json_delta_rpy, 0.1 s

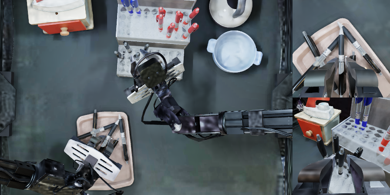R 121 16 136, 79 48 -39, 53 -85 3, 20. L -103 108 25, 33 -20 -92, -51 -86 1, 9. Camera 1 1 852, 2 -1 -100, 1 -100 1

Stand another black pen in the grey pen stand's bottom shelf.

{"right": {"position": {"x": -3.2, "y": -2.1, "z": 1.6}, "rotation": {"roll": -2.1, "pitch": -1.0, "yaw": 2.0}}, "left": {"position": {"x": 1.1, "y": 1.0, "z": 6.5}, "rotation": {"roll": 0.0, "pitch": 0.1, "yaw": 0.3}, "grip": 0.00}}
